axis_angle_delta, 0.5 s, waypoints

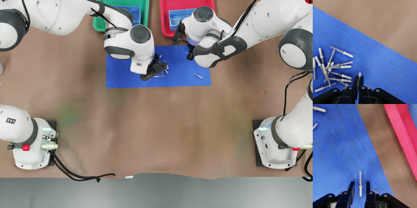R 376 -177 15, 0 0 -100, 94 -35 1, 24. L 296 37 31, 1 -2 -100, -51 86 -2, 5. Camera -158 -23 1257, 23 1 -97, 0 -100 -1

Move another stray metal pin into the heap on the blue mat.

right position: 0.1 0.2 -0.6; rotation: -0.02 0.59 -0.81 0.2; gripper: 2.4
left position: -0.4 -1.0 -0.8; rotation: 0.22 0.12 -0.97 5.1; gripper: 0.0
